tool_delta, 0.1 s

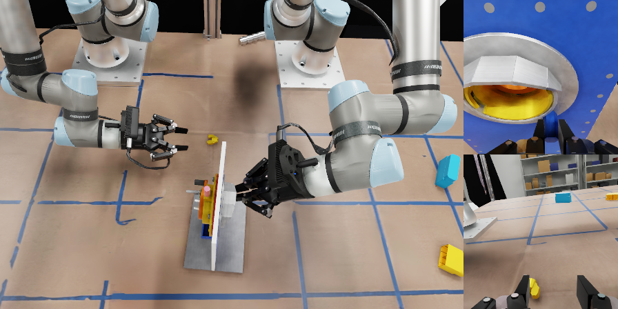R -92 734 460, 97 24 11, 8 13 -99, 48. L 47 620 251, -77 63 5, 7 1 100, 16. Camera 814, 5 87 49, 100 -6 0

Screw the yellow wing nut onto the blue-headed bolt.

R494489510504493461499 L500500500500500500485
